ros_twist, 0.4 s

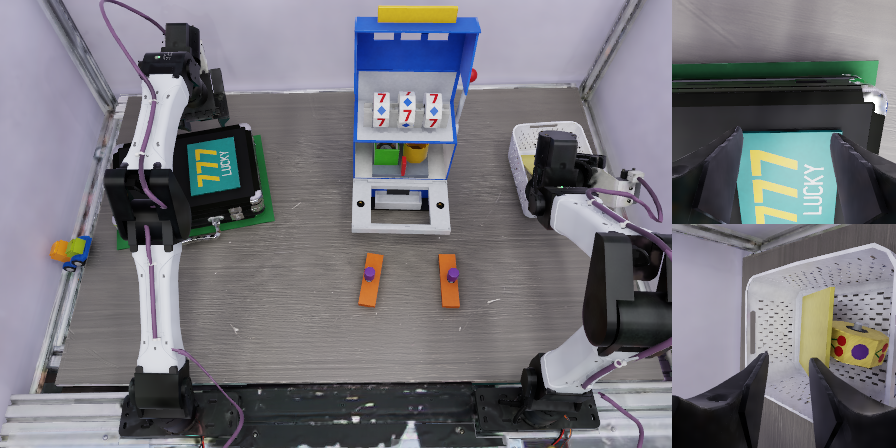R 420 -413 135, 56 -68 -46, -65 -3 -76, 30. L 569 301 118, 49 9 -87, 18 -98 0, 65. Camera -168 15 970, 49 1 -87, -1 -100 -2

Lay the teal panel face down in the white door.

right_twist: {linear: {x: -0.018, y: 0.002, z: 0.126}, angular: {x: -0.02, y: -0.10, z: 0.00}}
right_gripper: {position: 0.030}
left_twist: {linear: {x: 0.000, y: 0.000, z: 0.000}, angular: {x: 0.00, y: 0.00, z: 0.00}}
left_gripper: {position: 0.066}
